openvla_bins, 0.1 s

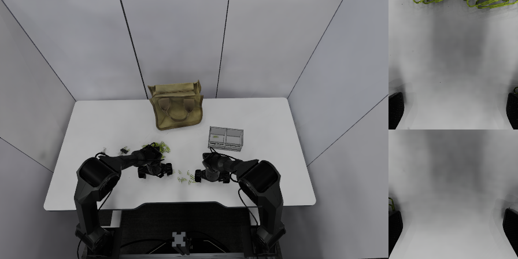R 81 230 1044, 5 50 86, 100 3 -8, 99. L -174 208 1059, -5 51 86, 99 -9 11, 98. Camera 1030, 0 -51 -86

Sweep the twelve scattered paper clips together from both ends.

121 128 128 128 130 131 255 135 130 127 128 127 127 255
